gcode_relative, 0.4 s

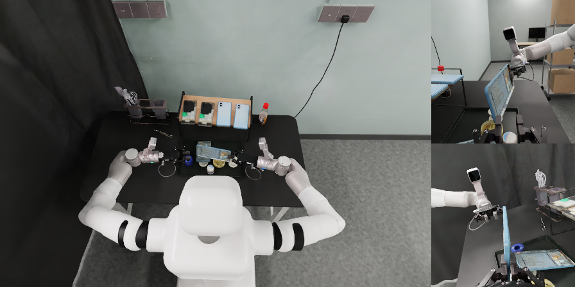R 423 -86 191, 21 98 -1, 95 -21 -21, 5. L 424 123 191, 6 -100 0, -100 -6 1, 21. Camera -173 -7 1263, 53 -1 -85, 1 -100 1

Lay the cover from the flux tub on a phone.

T1 G91 G1 X-1.1 Y-1.1 Z0.3 A-1.3 B-8.0 C8.1 S0.0
T2 G91 G1 X-0.8 Y-11.3 Z-0.8 A0.0 B0.1 C-2.9 S21.7
